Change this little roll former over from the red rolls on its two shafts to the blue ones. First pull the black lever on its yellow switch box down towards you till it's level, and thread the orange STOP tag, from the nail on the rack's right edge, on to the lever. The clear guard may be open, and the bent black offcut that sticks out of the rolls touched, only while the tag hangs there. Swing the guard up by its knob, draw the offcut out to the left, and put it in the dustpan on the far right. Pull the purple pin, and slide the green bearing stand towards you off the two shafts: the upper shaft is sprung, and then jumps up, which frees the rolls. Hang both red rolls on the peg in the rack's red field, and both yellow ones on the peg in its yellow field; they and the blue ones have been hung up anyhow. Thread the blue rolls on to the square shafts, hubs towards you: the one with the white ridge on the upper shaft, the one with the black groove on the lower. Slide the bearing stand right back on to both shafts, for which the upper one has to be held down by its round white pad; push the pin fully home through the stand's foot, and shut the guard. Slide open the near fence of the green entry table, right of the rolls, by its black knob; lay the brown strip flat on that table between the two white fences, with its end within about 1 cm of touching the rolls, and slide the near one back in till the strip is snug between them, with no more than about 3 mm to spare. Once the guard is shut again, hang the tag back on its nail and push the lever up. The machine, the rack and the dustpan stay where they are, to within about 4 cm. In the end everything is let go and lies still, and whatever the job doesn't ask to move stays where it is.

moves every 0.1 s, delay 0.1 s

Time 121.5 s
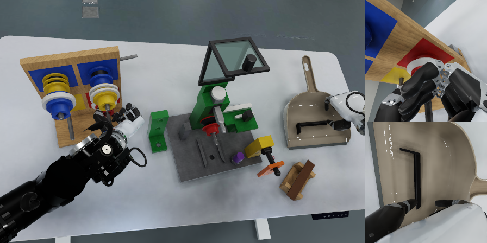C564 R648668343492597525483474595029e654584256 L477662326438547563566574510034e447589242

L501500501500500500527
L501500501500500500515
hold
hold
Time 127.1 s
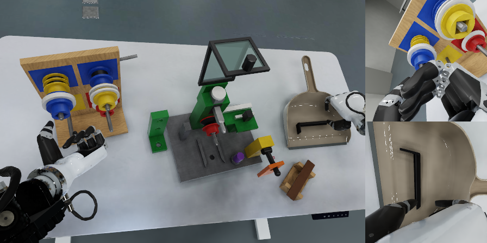C564 R648668343492597525483474595029e654584256 L461631300447541574563578501052e428566209

L498499511
L497500511
L496501513
L496500514e501502511
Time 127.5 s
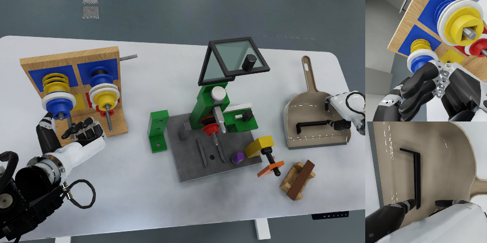C564 R648668343492597525483474595029e654584256 L460631305447541575563578502052e429569211

L497500513e500500511
L496496512
L498498507
L499500503500499500465
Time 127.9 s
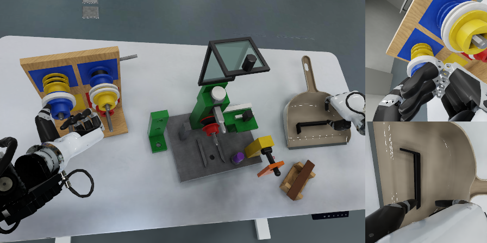C564 R648668343492597525483474595029e654584256 L458631309447541574563578502052e429569214

L499500502500499500465
L501501500500500500486
L500500501500500500490
L500500501500500500490
